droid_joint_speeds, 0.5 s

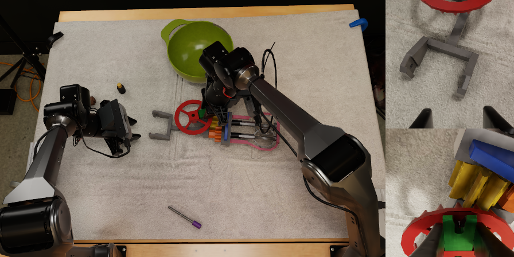R joints 37 123 -105 69 -19 115, 371 41 74, -7 34 -94, -98 -22 -1, 22. L joints 10 91 -53 49 38 78, 321 232 77, 20 -61 -77, -95 -30 -1, 35. Camera -33 17 968, 37 6 -93, 0 -100 -7

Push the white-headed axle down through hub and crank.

[0.00, 0.00, 0.00, 0.00, 0.00, 0.00, 1.00, 0.37, 0.07, -0.01, 0.19, 0.01, 0.41, 0.65]
